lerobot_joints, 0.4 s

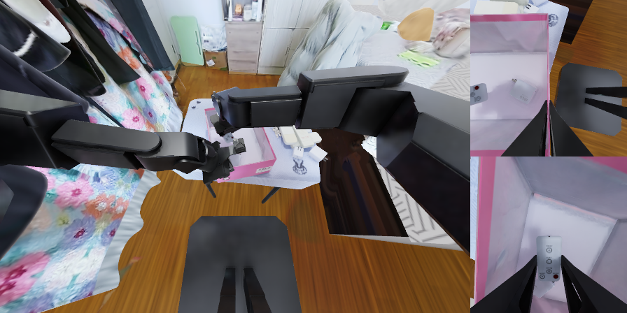R joints -72 7 96 -91 -84 -58 64, 553 56 72, 19 10 -98, 46 -89 0, 37. L joints 69 -42 -105 128 62 13 -43, 387 37 95, 12 -55 -82, -98 -20 -1, 2. Torso joints 120. Base. Camera 220 24 472, 49 0 -87, 0 -100 0
{"right_j1.pos": -71.8, "right_j2.pos": 7.0, "right_j3.pos": 95.6, "right_j4.pos": -91.0, "right_j5.pos": -83.5, "right_j6.pos": -57.7, "right_j7.pos": 63.9, "right_grip.pos": 37, "left_j1.pos": 69.4, "left_j2.pos": -41.5, "left_j3.pos": -105.4, "left_j4.pos": 128.4, "left_j5.pos": 61.6, "left_j6.pos": 13.4, "left_j7.pos": -43.3, "left_grip.pos": 2, "t1.pos": 120.0, "forward.pos": 0.0, "left.pos": 0.0, "turn_left.pos": 0.0}

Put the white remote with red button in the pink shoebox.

{"right_j1.pos": -68.7, "right_j2.pos": 6.2, "right_j3.pos": 96.3, "right_j4.pos": -87.7, "right_j5.pos": -82.8, "right_j6.pos": -56.0, "right_j7.pos": 61.5, "right_grip.pos": 0, "left_j1.pos": 69.4, "left_j2.pos": -41.5, "left_j3.pos": -105.4, "left_j4.pos": 128.4, "left_j5.pos": 61.6, "left_j6.pos": 13.4, "left_j7.pos": -43.3, "left_grip.pos": 0, "t1.pos": 120.0, "forward.pos": 0.0, "left.pos": 0.0, "turn_left.pos": 0.0}
